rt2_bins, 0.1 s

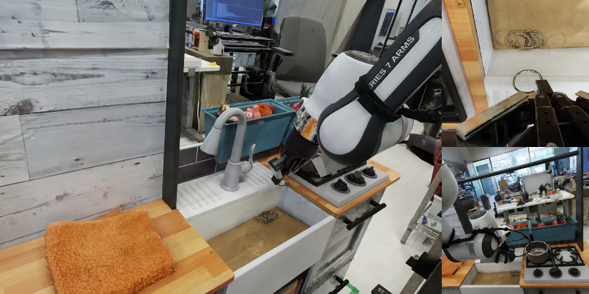R 690 -116 149, 34 -2 -94, -2 100 -3, 2. Camera 314 394 519, 69 -57 -44, -58 -80 13

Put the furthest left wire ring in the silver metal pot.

0 129 117 141 128 131 130 255
